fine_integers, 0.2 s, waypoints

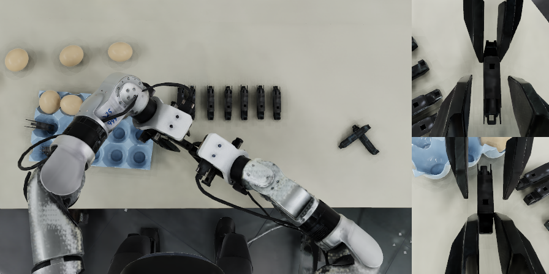R 267 -29 42, 40 71 -58, 87 -49 -1, 13. L 283 -1 52, -37 -60 -71, -87 50 3, 33. Camera 152 -2 864, 17 -6 -98, 0 -100 6
26654,-2947,4228,-21129,-12235,-10834,1347,28303,-90,5165,12230,-20826,4638,3336

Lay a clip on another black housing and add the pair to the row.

26645,-2951,4199,-21129,-12235,-10834,0,28495,311,6472,12253,-20865,4625,3396
